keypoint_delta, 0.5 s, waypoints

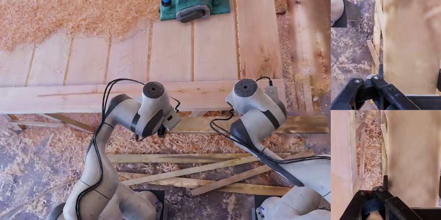R 189 1124 324, 19 98 -6, -4 -6 -100, 69. L -178 1128 337, -7 100 -6, 3 6 100, 69. Camera 1986, -14 93 34, 99 15 0

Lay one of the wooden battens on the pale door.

R409442610502497460505501540 L417444612498497458501502539
